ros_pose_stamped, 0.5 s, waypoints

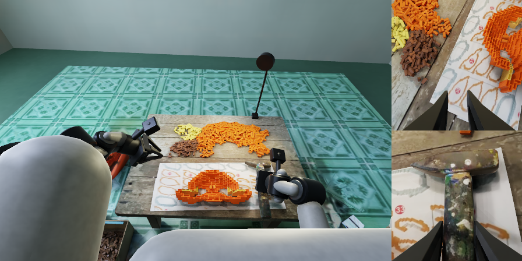R 421 -170 23, 59 7 -81, -12 -98 -18, 32. L 457 186 137, 26 -66 -71, -93 -37 0, 20. Base. Camera 66 58 641, 70 1 -71, 0 -100 -1
right_pose: {position: {x: 0.4206, y: -0.1704, z: 0.0231}, orientation: {x: -0.946, y: 0.086, z: -0.305, w: 0.066}}
right_gripper: {position: 0.0320}
left_pose: {position: {x: 0.4566, y: 0.1865, z: 0.1372}, orientation: {x: 0.764, y: -0.519, z: 0.316, w: 0.217}}
left_gripper: {position: 0.0202}
base: {forward: 0.0000, left: 0.0000, turn_left: 0.000}

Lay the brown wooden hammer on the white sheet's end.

right_pose: {position: {x: 0.4245, y: -0.1706, z: 0.0207}, orientation: {x: -0.944, y: 0.084, z: -0.311, w: 0.070}}
right_gripper: {position: 0.0116}
left_pose: {position: {x: 0.4565, y: 0.1863, z: 0.1372}, orientation: {x: 0.764, y: -0.519, z: 0.316, w: 0.217}}
left_gripper: {position: 0.0215}
